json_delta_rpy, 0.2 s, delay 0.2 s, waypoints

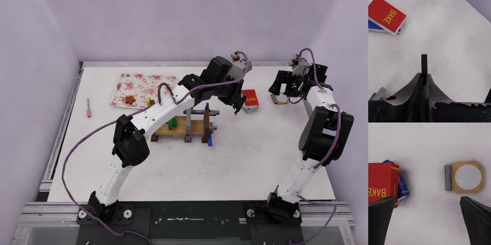R 494 -402 122, 75 22 -62, 10 -97 -23, 85. L 357 -183 235, 34 -78 -53, -79 -54 29, 7. Camera -189 24 952, 53 -1 -85, 0 -100 0

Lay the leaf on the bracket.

{"right": {"position": {"x": 18.3, "y": -43.4, "z": -50.0}, "rotation": {"roll": -11.8, "pitch": -1.4, "yaw": 2.5}, "grip": 1.00}, "left": {"position": {"x": -27.0, "y": -7.4, "z": -42.5}, "rotation": {"roll": 8.4, "pitch": 0.8, "yaw": -12.5}, "grip": 0.00}}
